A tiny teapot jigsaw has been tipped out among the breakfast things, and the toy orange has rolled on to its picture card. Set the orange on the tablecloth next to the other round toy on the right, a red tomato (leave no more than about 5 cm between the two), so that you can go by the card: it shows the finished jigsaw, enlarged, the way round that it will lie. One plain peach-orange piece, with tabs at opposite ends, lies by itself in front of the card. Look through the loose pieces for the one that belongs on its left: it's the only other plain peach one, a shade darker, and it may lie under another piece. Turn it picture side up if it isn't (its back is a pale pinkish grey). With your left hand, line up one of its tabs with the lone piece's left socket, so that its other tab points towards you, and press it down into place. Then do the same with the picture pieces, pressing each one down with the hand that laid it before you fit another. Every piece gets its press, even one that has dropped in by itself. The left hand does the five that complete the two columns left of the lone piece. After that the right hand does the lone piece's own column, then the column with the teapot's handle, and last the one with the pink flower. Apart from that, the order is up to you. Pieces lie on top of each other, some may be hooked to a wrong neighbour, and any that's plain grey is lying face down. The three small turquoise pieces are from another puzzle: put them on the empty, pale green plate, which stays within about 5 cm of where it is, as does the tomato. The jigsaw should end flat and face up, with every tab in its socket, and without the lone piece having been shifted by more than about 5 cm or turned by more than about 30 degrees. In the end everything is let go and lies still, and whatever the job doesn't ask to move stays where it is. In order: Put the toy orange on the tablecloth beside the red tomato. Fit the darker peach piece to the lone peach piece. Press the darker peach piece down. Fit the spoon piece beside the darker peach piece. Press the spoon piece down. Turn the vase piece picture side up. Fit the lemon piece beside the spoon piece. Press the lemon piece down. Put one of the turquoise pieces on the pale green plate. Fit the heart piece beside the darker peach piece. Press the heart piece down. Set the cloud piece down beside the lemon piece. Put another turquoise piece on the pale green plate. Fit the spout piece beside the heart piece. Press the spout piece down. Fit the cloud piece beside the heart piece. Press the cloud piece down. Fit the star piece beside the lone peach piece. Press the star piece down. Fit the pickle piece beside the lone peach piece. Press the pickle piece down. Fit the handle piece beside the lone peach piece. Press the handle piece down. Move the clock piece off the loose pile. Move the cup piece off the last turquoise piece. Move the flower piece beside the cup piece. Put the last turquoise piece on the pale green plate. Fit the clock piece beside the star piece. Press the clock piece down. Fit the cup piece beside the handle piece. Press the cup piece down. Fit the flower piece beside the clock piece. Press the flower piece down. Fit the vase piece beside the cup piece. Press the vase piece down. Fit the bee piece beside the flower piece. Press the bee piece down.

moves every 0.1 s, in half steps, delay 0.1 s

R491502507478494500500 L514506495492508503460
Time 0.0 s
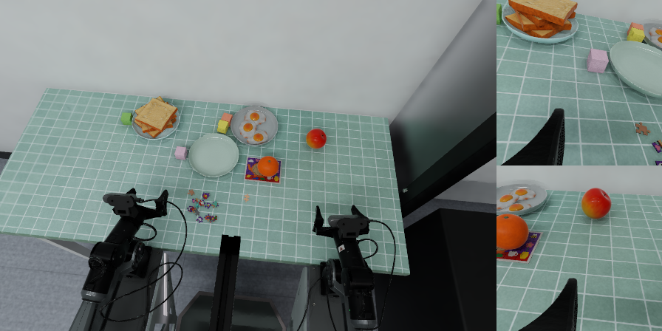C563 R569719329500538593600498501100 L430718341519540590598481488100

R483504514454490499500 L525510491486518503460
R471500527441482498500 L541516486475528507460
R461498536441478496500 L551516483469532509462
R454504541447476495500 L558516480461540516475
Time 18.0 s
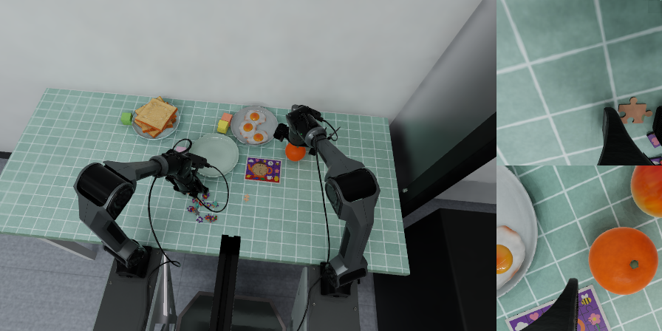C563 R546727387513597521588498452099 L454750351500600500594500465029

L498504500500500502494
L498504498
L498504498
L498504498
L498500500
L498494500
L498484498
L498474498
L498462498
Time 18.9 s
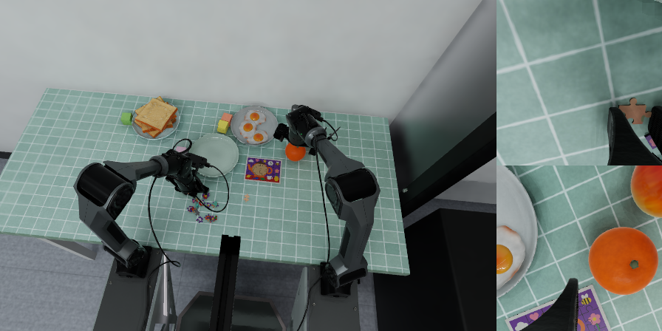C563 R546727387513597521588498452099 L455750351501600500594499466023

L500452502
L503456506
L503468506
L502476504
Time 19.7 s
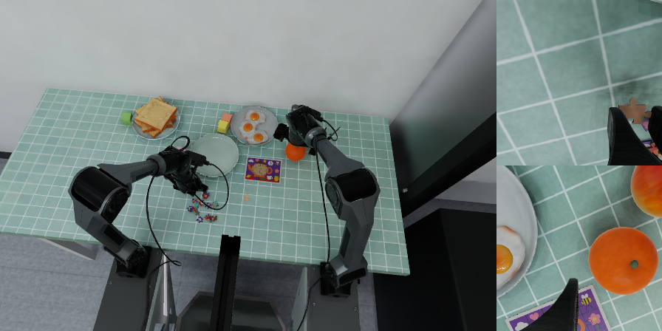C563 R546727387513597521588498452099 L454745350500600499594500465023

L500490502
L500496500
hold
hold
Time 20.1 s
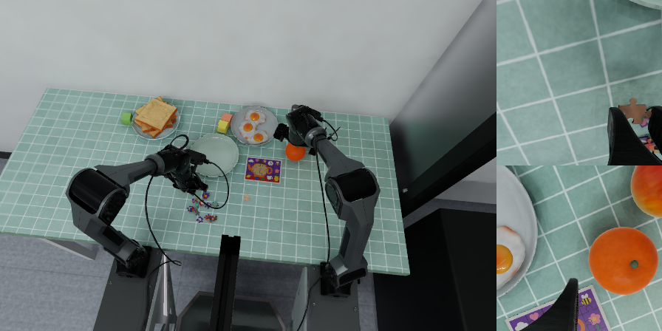C563 R546727387513597521588498452099 L454744351500600500594500465023

hold
L518494500500516500500
L534490501500532500500
L564488502500558500500
L584490500498578502500
L600496496498596504500
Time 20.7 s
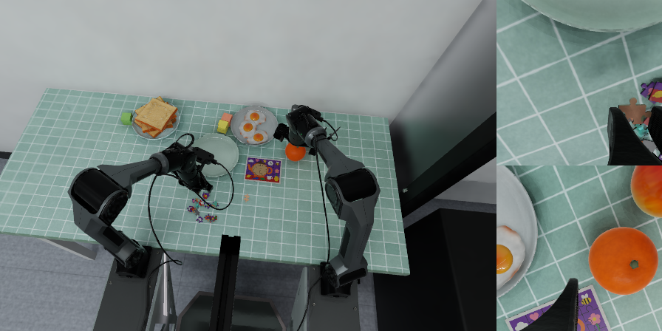C563 R546727387513597521588498452099 L459741352501600502588500453023

L608500495498606504500
L612506495498610504500
L614508495498612504500
L608512493498606504500
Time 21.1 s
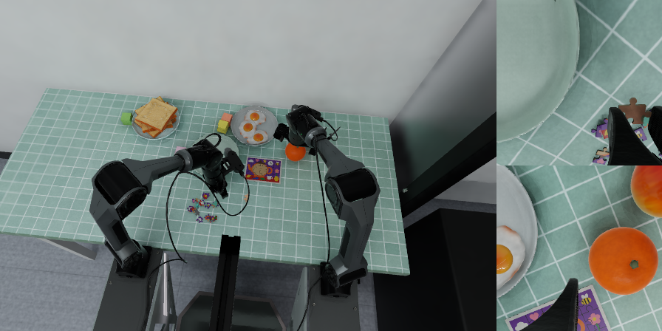C563 R546727387513597521588498452099 L478739353501600502551501414023

L602516494500600504500
L580520494500582504500
L562522496498566504500
L531526491498540504500
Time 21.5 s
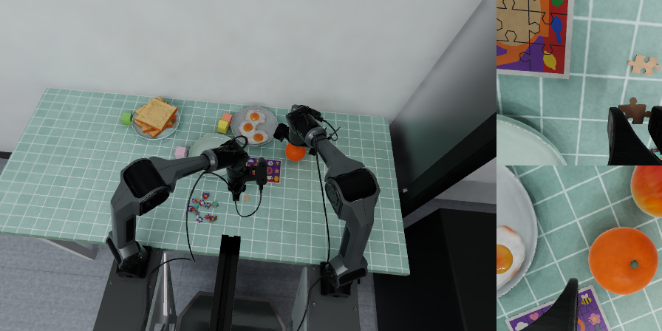C563 R546727387513597521588498452099 L498740353502600502493502400023

L511530487498520504500
L498530484498508504500
L494532484498504504500
L497528490
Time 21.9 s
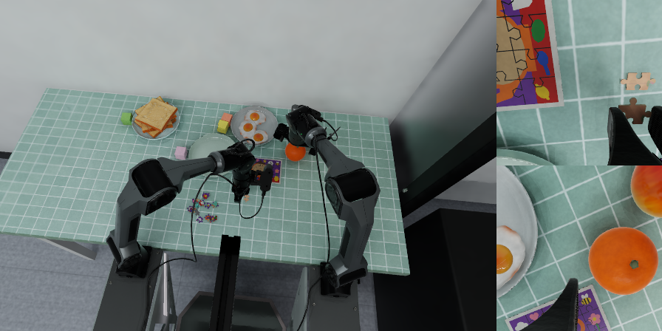C563 R546727387513597521588498452099 L500742352501600501481501402023

L499522494
L500518496
L500516496
L500516496
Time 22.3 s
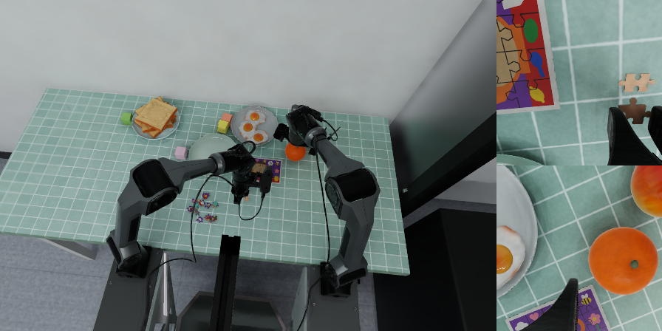C563 R546727387513597521588498452099 L500744351500600501480501402023

L498514496
L500508496
hold
hold
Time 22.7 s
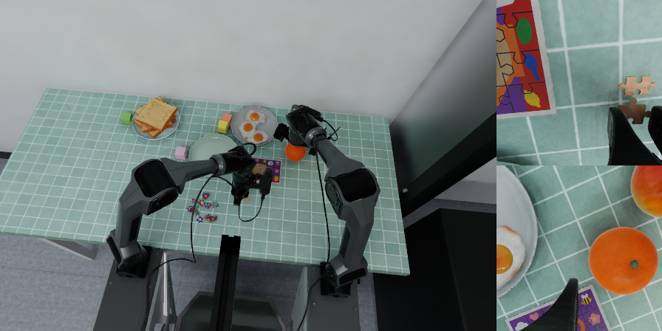C563 R546727387513597521588498452099 L500745351499600501480500402023

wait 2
L498506498
L495510494500498500500
L495512492500496500500
L497512492
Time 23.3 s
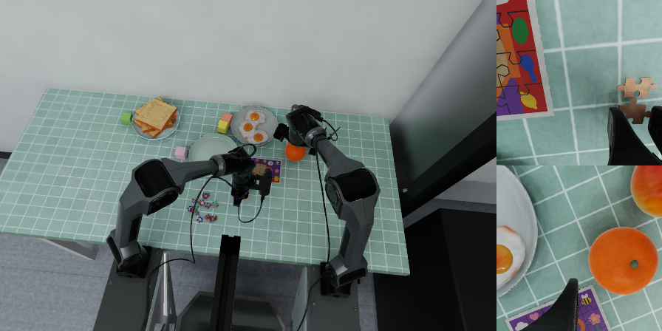C563 R546727387513597521588498452099 L499747350499600500480500402023

L497512492
L497510492
L497510494
L500506496
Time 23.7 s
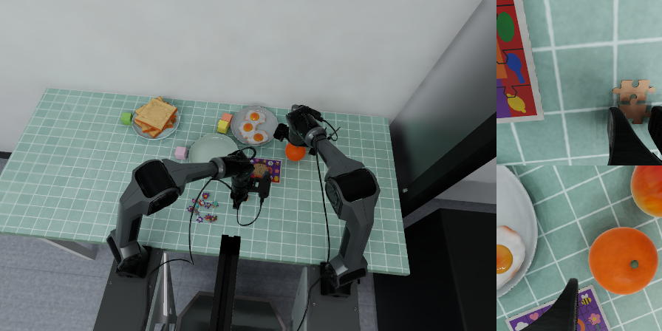C563 R546727387513597521588498452099 L499749349499600500481500402023

hold
hold
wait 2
L500500500500500500505
L500500500500500500505
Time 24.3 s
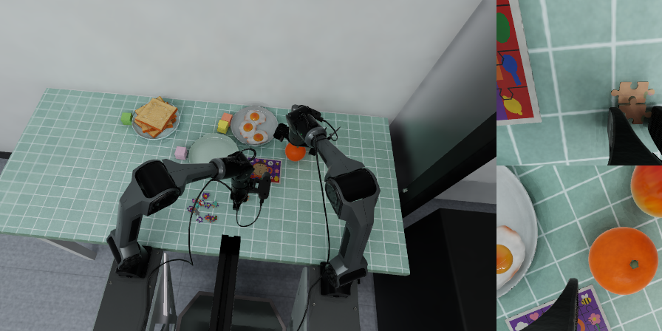C563 R546727387513597521588498452099 L499749349500600501482501402024

hold
hold
hold
hold
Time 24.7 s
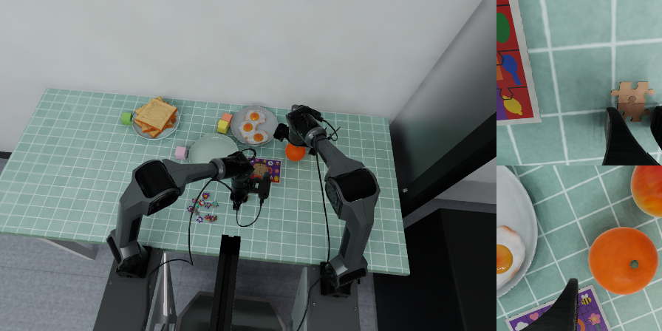C563 R546727387513597521588498452099 L499749349499600501482500402027

L500496500
L500490500
L498484502
L498480504
L501480506
L501482506
L501484506
L500484504
L500484504
L500484504
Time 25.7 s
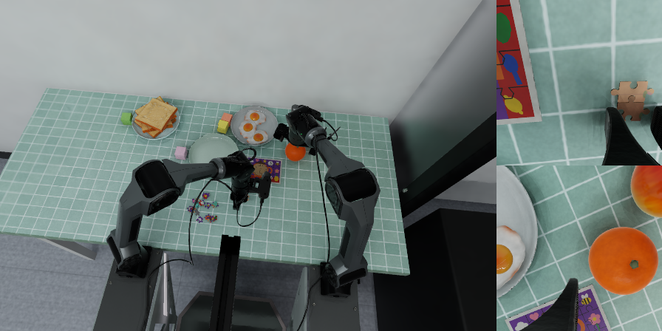C563 R546727387513597521588498452099 L499749349499600500482500402027

L500486504
L500490504
L500496502
hold
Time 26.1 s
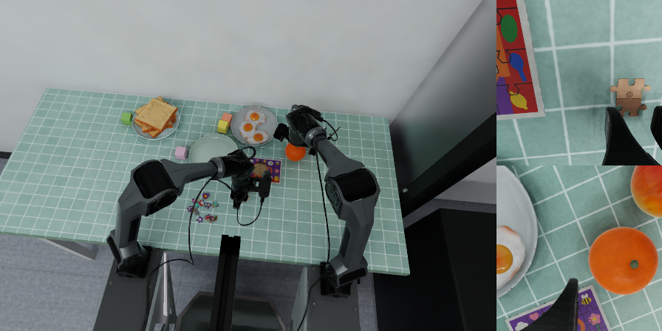C563 R546727387513597521588498452099 L499747349500600501482501402027

hold
hold
L498506502498500500472
L498510502498500500472
L498514502498500500485
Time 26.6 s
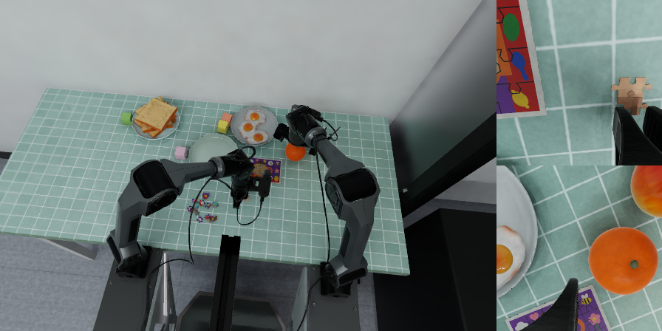C563 R546727387513597521588498452099 L499747349500600501481501402008

L500518500
L500520498
L500524496
L498528496
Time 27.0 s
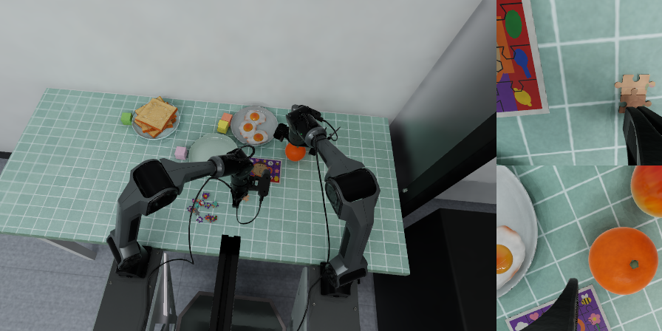C563 R546727387513597521588498452099 L498747350500600501481501402000

L497534494
L495536494
L497530494
L497524494
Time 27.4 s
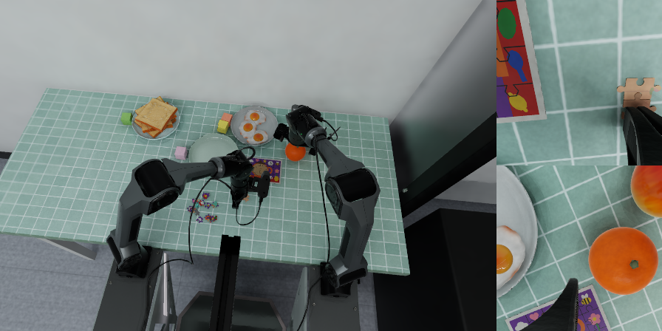C563 R546727387513597521588498452099 L498749350500600501481501402000

L498520496
L498520496
L497520494
L497520494
L498518496
L500518496
L498518496
L498518496
L500518496
L500518496
L498518496
L498518496
L500518496
L500518496
L498508498
L498498500
L498486500
L498476500
L491460489
L484444477
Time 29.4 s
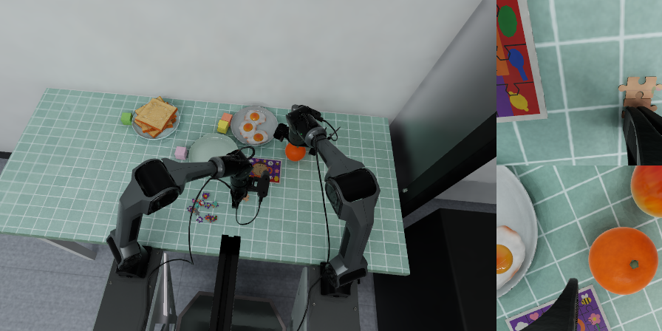C563 R546727387513597521588498452099 L498749350499600500481500402000

L488450479
L490470485
L497486488
L497492488
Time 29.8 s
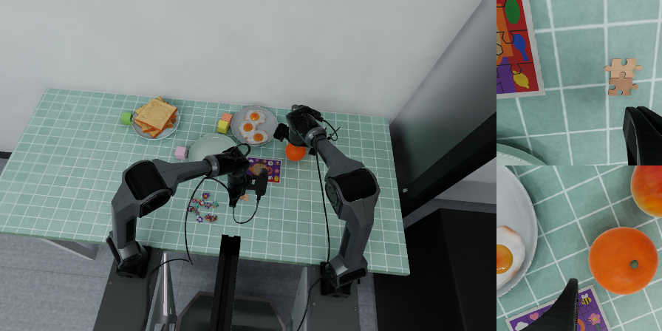C563 R546727387513597521588498452099 L496743349500600501481501402000

L499492490
L499490490
L499492492
L499494494
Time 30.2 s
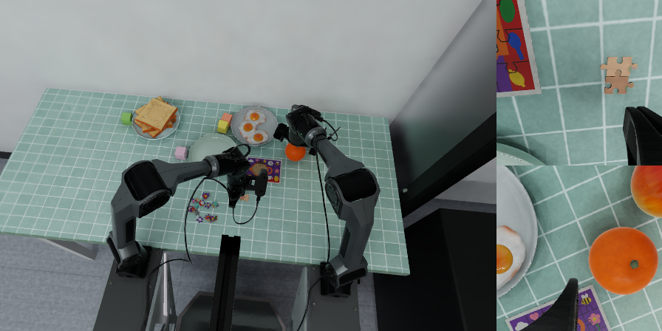C563 R546727387513597521588498452099 L496743348500600501481500402000

L502498496
L502500498
hold
hold
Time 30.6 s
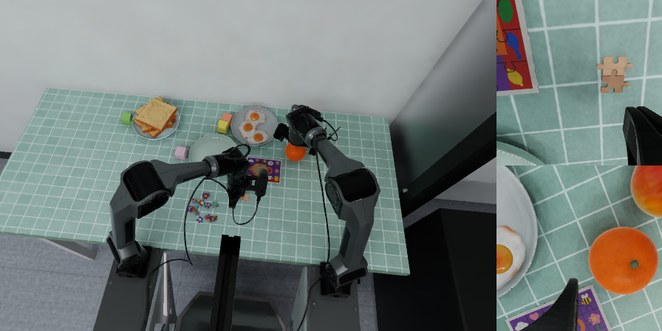C563 R546727387513597521588498452099 L496742348500600500481500402000

hold
L474496497500498500527
L445494493500496500527
L423496492500494500520
L415498494502494500500
L417500496502496498500
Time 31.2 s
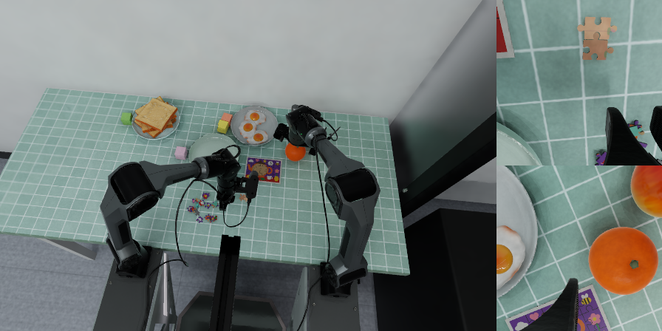C563 R546727387513597521588498452099 L486741344497600498484498401027

L440500500
L440502500504498496500
L434504499504496496500
L425506497504496498500
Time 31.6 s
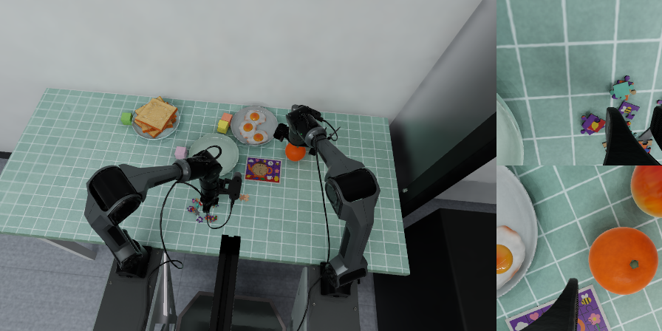C563 R546727387513597521588498452099 L476741343497600498486498401027

L438506500
L450508501502498498500
L458508502
L464508504
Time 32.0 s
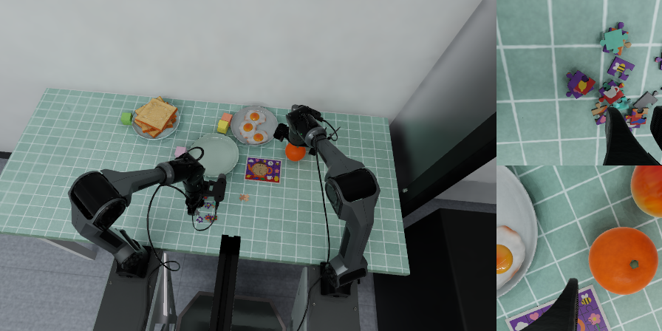C563 R546727387513597521588498452099 L463742341497600498489497401027

L470508503504500498500
L478506504
L486510503
L494512503
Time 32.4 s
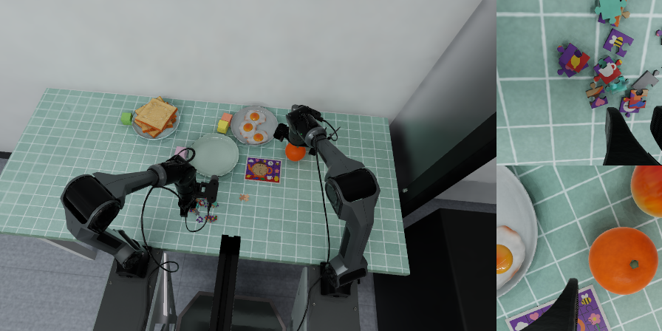C563 R546727387513597521588498452099 L458743340498600498490497401027

L498514500
L500514500
L502516500
L502512502
